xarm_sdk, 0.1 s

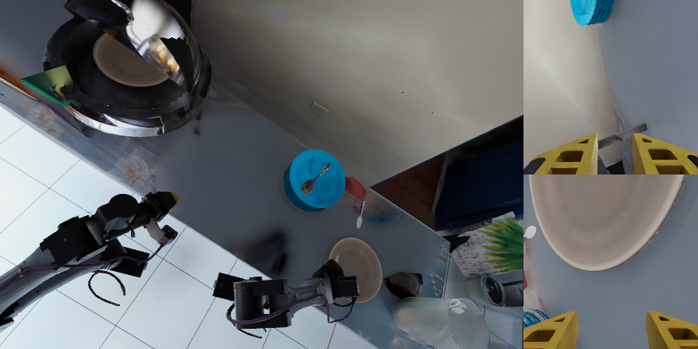R 141 -505 89, 45 -46 -76, -70 34 -62, 40. L 175 86 255, 68 -59 -45, -34 29 -90, 18. Camera -4 0 988, 42 -17 -89, 23 -93 28
right.set_servo_cartesian([141.0, -504.9, 89.4, -140.7, -10.0, -123.7])
right.set_gripper_position(362)
left.set_servo_cartesian([175.0, 86.1, 255.1, -116.4, -0.3, -130.9])
left.set_gripper_position(166)

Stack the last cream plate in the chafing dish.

right.set_servo_cartesian([129.5, -515.0, 88.4, -135.4, -6.6, -132.9])
right.set_gripper_position(369)
left.set_servo_cartesian([185.4, 90.2, 279.8, -108.8, -0.6, -127.5])
left.set_gripper_position(163)
